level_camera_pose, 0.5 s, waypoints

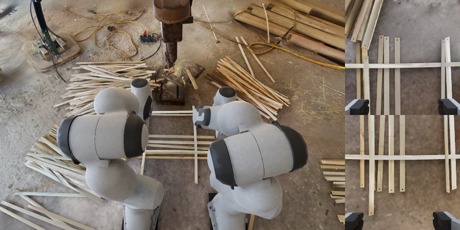R 214 960 554, 1 100 3, 4 -3 100, 76. L -156 959 601, 0 100 0, 2 0 100, 76. Camera 1140, -2 84 54, 100 2 0
R553740388501600503504497600076 L461740400500600500502500600076

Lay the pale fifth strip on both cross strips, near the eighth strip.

R555740387500600500502500600078 L461740400499600500502500600078
